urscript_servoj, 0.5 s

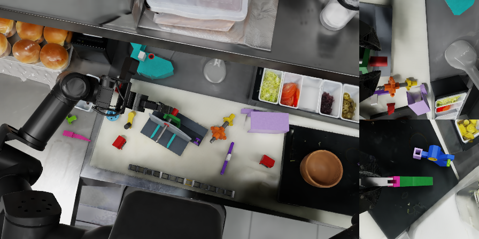R joints 2 -12 -49 -112 45 78 67, 257 -641 116, 45 -26 -85, -50 -87 0, 15. L joints -25 42 -26 -91 98 68 11, 416 95 118, 16 -71 -68, -22 -70 68, 36. Camera 153 -9 1110, 23 6 -97, 23 -97 0
servoj([0.0341, -0.2140, -0.8531, -1.9472, 0.7891, 1.3652, 1.1625]) # right
rq_move(214) # right
servoj([-0.4350, 0.7334, -0.4606, -1.5966, 1.7141, 1.1817, 0.1911]) # left
rq_move(157) # left

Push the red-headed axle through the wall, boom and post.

servoj([0.1871, -0.3446, -0.7692, -2.1338, 0.6722, 1.3830, 1.2904]) # right
rq_move(255) # right
rq_move(161) # left
